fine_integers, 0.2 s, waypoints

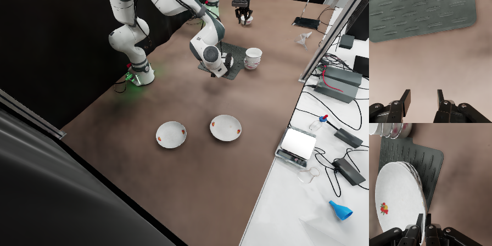R 477 -320 135, -21 63 -75, 25 -71 -66, 7. L 401 290 135, 11 -6 -99, -99 13 -12, 44. Camera 850 -1139 860, -36 42 -83, 83 55 -8
47749,-32003,13479,-23925,-4049,1406,665,40056,29039,13465,-20380,23249,-1769,4396

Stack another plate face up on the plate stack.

46802,-28002,14796,-24001,-3912,1495,32,39413,33779,13857,-21046,23526,-899,4444
